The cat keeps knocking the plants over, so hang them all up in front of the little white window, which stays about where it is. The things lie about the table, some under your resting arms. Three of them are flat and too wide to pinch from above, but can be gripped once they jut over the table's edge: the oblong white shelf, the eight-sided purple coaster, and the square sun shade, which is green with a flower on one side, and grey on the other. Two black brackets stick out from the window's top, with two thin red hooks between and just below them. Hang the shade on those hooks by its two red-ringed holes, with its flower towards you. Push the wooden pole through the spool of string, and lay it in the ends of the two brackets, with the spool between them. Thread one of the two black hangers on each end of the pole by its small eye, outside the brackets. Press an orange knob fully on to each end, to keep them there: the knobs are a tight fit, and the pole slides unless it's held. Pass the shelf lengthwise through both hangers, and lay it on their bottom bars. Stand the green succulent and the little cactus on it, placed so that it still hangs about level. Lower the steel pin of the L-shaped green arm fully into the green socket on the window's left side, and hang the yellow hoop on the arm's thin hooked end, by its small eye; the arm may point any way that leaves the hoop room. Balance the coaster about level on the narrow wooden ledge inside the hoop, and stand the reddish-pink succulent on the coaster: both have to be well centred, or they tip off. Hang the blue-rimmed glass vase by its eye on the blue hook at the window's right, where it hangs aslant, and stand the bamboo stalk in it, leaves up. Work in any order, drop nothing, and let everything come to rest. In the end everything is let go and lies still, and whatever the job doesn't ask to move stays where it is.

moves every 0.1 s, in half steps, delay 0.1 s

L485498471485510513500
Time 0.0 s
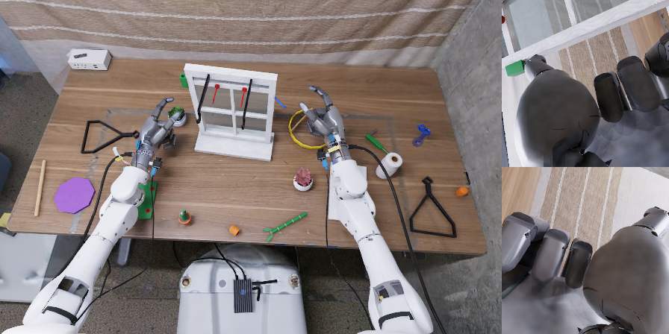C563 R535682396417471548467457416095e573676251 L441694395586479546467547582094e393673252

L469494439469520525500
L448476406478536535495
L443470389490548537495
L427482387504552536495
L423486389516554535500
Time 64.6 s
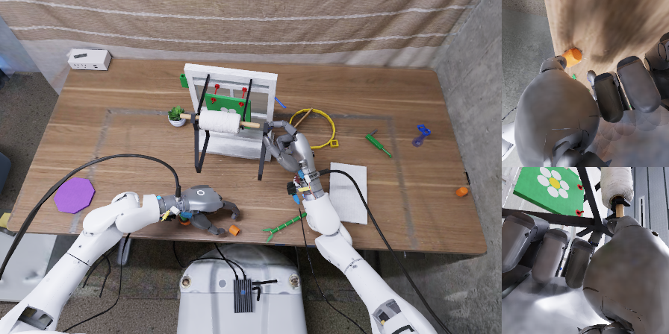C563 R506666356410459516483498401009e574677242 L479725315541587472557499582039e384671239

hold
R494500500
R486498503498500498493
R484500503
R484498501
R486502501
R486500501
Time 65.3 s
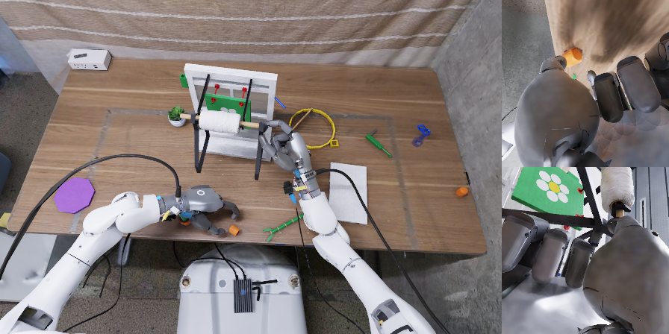C563 R502666356410460517483498401009e573678242 L479725315541587472557499582039e384671239

R486498503
R486498503
R492500502
hold
hold
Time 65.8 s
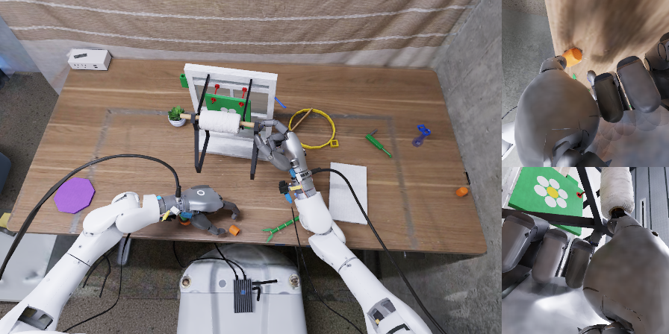C563 R500666357410460517483498401009e572678243 L479725315541587472557499582039e384671239

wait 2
R490500500
R484500503
R482500503
R488500503
R488502503
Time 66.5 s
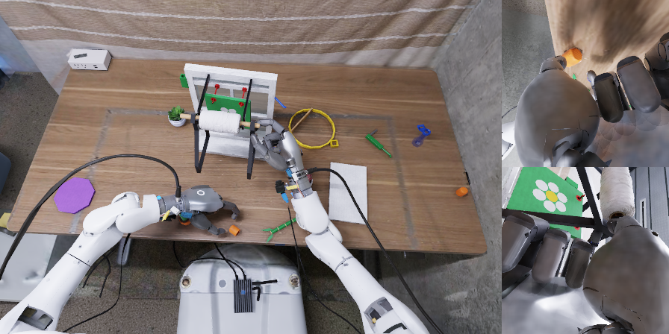C563 R497666357410460516483498401009e570679244 L479725315541587472557499582039e384671239

R486504503
R484504503
R490502502
hold
hold
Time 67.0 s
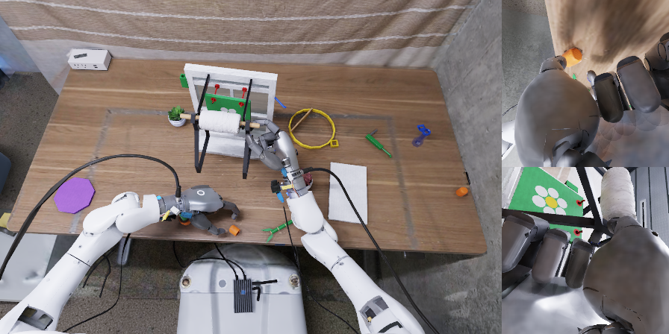C563 R495666358410460517483497401009e569680244 L479725315541587472557499582039e384671239

hold
R500502500500502500514
R500502498500502500507
R500504498500500500516
R502504498500500500513
R502504500500500500508
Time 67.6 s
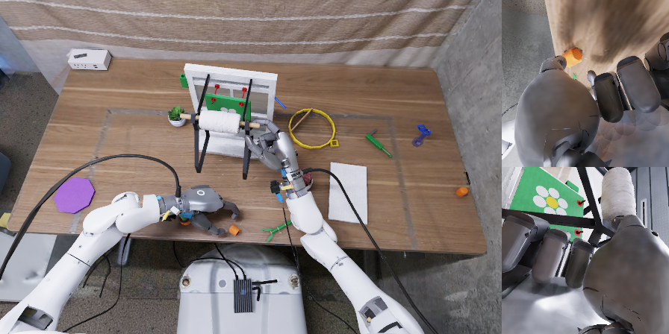C563 R494667357410460517482498402024e569680244 L479725315541587472557499582039e384671239

hold
hold
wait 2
L508516496500502500500
L518534491500504500500
L519540487
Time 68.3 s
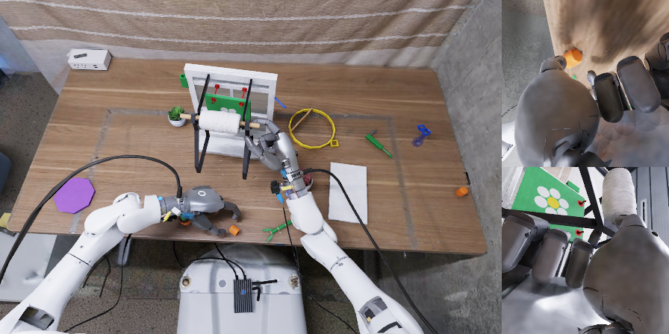C563 R495667357410460517482498402025e568680244 L481728314541587472558499582039e385672239

L518536489
L514520491498500500487
L510506494498500500487
L504500498500500500466
L502500498500502500473
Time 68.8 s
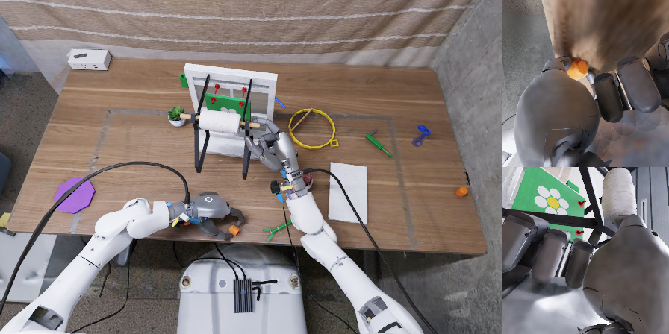C563 R495667357410460517482498402026e568680244 L484732313541587471558499581022e387674239

L500500500500500500480
L500500500500500500480
L498500500500500500480
L498480502
L498460502
L498448504
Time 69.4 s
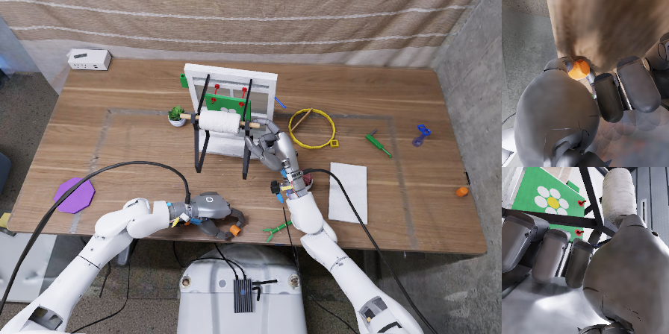C563 R495667357410460517482498402026e568680244 L484729312541586471559500581022e387673239

L498450502
L498470502
L496490502
L496500500
L496500500
